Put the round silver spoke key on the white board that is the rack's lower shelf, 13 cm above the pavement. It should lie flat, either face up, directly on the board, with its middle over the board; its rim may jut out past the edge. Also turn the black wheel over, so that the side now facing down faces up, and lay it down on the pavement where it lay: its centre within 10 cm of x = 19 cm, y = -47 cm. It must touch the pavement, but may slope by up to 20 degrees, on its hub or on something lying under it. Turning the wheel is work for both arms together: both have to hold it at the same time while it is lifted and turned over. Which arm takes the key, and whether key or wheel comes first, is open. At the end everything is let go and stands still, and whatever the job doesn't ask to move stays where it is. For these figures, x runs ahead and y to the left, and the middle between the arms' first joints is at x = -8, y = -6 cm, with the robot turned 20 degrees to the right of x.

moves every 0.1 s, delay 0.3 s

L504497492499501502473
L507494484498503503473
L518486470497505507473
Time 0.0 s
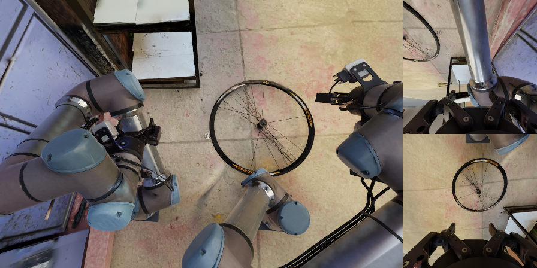C573 R597638317504587549400499510088 L446638302489556582401491494087

L528480459495506510490
L544476451492507515487
L559474448490507518500
L570480457487507520500
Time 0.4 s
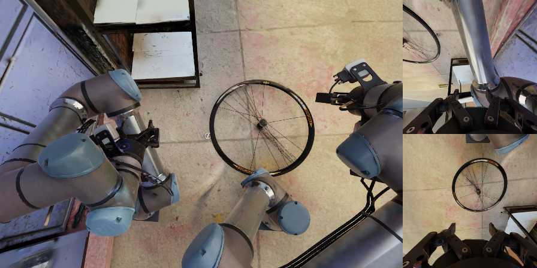C573 R597638317504587549400499510088 L448636299490557581401488496067

L577486467485506520500
L576498486482506519500
L573508501480506517500
L565519517478507514500
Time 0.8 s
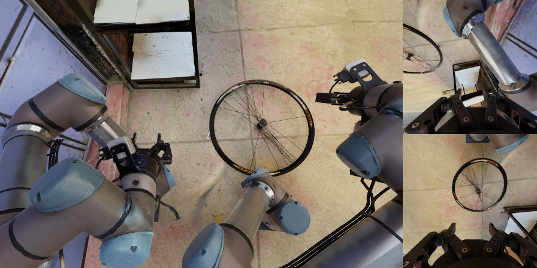C573 R597638317504587549400499510088 L459631286486562577403474503060

L558526529476508511500
L549533539476510508500
L542538546476511506500
L535546551476514504500
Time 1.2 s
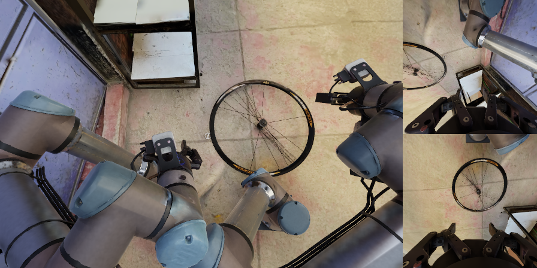C573 R597638317504587549400499510088 L476632284480571567409461513060

L530551554477516502500
L526561556477518500500
L524568557478521498500
L521578555479523496500
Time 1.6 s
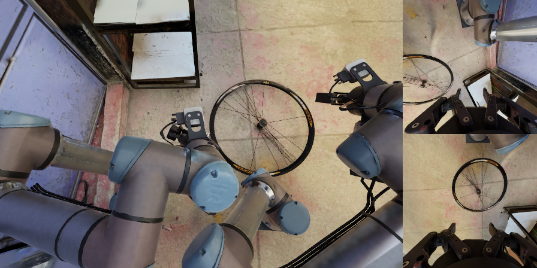C573 R597638317504587549400499510088 L487641293480583553413460530060

L519585553481525494500
L514592548484527491500
L510597543486529489500
L504601535489530487500
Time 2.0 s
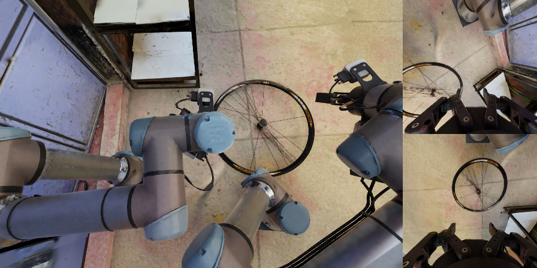C573 R597638317504587549400499510088 L494657306488592539420468550060

L499604529492530486500
L494605522495531485500
L491605516496531484500
L488604512498531484500
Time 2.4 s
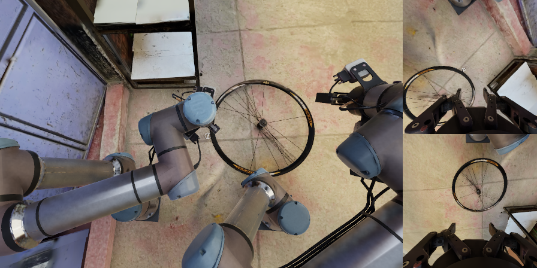C573 R597638317504587549400499510088 L497680317504596527432483571060

L486603509498531484500
L484602506499531484500
L483600504500530484500
L485592502501527485500
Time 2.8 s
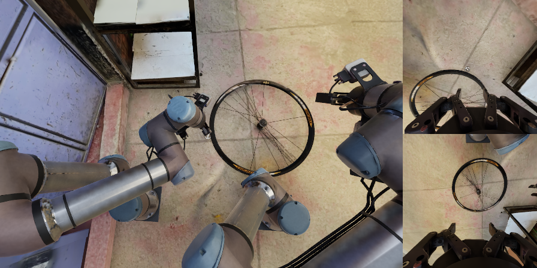C573 R597638317504587549400499510088 L496705322522596520451494587060

L487585501501523486500
L493569500501517490500
L497555499501512493500
L499537499501507496500
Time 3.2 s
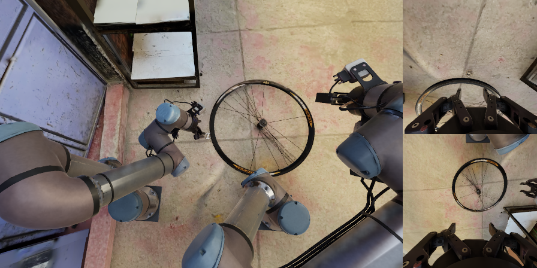C573 R597638317504587549400499510088 L493729323538592511473499596060

L500523499500504498500
L500512500
L500506500
L500503500
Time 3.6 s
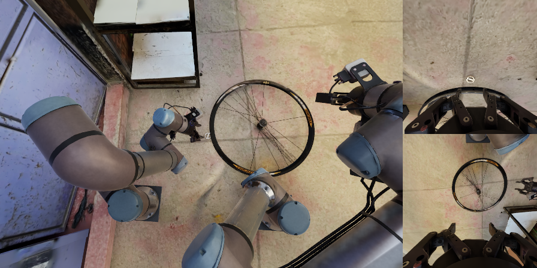C573 R597638317504587549400499510088 L492744323546589507485500599060

hold
hold
hold
hold
